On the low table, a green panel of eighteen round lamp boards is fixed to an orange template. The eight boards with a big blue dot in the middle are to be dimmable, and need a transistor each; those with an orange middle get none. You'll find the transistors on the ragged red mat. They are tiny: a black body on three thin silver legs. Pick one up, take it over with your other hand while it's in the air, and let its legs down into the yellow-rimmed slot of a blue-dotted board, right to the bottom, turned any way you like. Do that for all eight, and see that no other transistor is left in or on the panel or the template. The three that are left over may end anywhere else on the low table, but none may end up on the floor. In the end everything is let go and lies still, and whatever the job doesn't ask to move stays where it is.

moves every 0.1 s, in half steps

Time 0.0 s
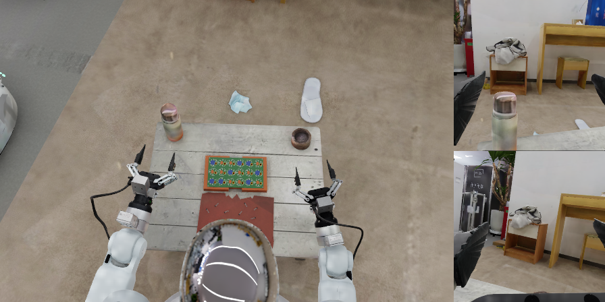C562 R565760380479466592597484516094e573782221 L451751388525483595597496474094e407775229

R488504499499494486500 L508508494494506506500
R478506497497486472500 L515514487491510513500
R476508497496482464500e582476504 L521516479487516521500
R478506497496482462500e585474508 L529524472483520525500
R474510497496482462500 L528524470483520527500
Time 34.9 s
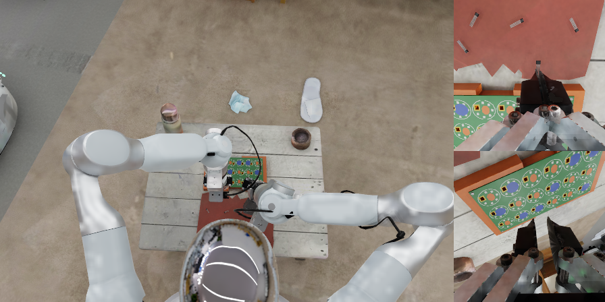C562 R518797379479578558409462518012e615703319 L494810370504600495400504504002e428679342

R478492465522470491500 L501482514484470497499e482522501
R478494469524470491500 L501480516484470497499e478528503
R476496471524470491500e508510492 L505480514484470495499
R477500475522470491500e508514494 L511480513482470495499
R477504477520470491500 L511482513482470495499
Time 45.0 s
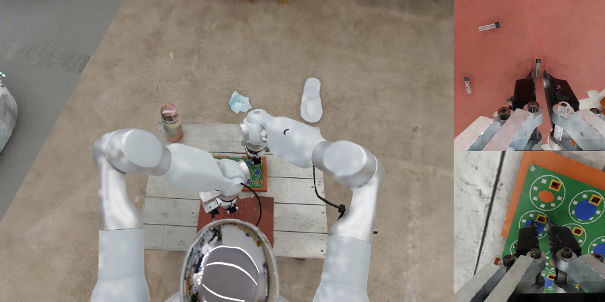C562 R523817404498600508531508405011e576694340 L501823360500600500457500590008e445678344

R500486498 L500506498500498502491
R498476500502504506500e530498492 L498502500500500500495
R498468500505510510500e547498485
R495460490505516518500 L498492500504486496500
R491456480505520520500 L498482500506472492500
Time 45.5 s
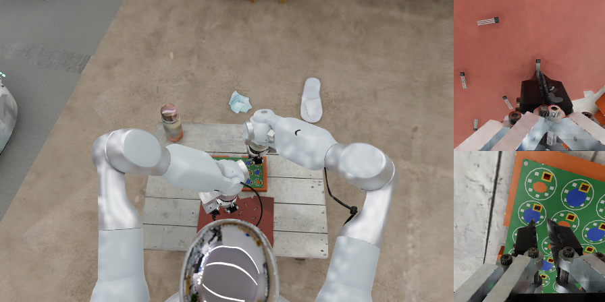C562 R523812403492599510524512404012e583694338 L501823360501600501453500588002e444678344

R491454476507520520500 L496476498503466490499
R486456471507520520500 L498476500503464490499
R486462463507520520500 L498476504502462494499
R486466461507518520500 L498478504500462496499e462504496
R486472455507518520500e558492461 L499476510502462496499e460510496
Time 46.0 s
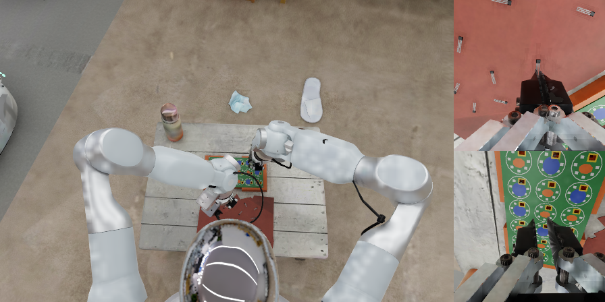C562 R519802395477595520500521402012e602693329 L500816363507600507423501564002e435676342

R487476453507518518500e552492461 L498478508500462496499
R493478450507518516500 L496478508498464498499
R489478450507518518500 L493476514496462500499
R487486445507518520500e548508459 L493476520494462502499e480512499
R485488443507518520500e542502462 L493476526494462504499e478520503
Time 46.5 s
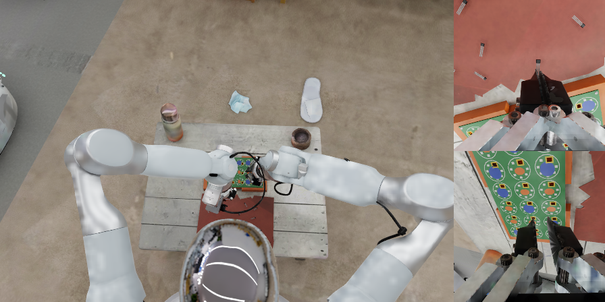C562 R517798383467589532479526406012e614695319 L497811366503600505405502533002e431676341

R489490445505518518500 L495480522490462503499
R483488449505518522500 L495480522488462503499
R479494453505518524500 L495480524488462503499
R476498457505520524500e521514477 L499482524488464503499e492524506
R474500465503520526500e513510483 L499486522486466501499e486532507
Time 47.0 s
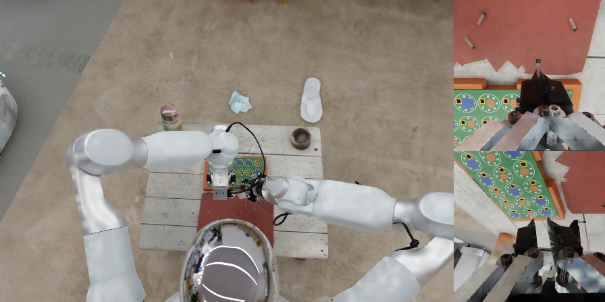C562 R513795375458580543458525413012e622700311 L496806370500600495400500502002e430679342

R478502471503518524500 L503488518484464499499
R481502483503520528500 L503488518484464499499
R477504483502520530500 L507488516484466497499
R481508487502522530500 L509490512482466495499e486536505
R483508489504522532500 L511492509482468493499e482540505
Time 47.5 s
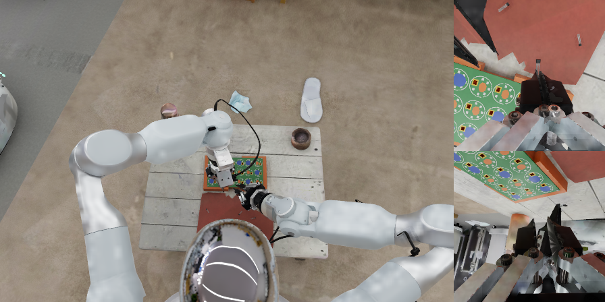C562 R506794372447563557436514425012e626710307 L497803373507597478405500468002e428686343

R485512491504520532500 L512492505481468491499
R487514491502520532500 L512492505479468491499
R490516495499516524500 L510490505479468489499
R492518496499512516500 L508490506481468487499
R492510502500506508500 L506490502483472487499
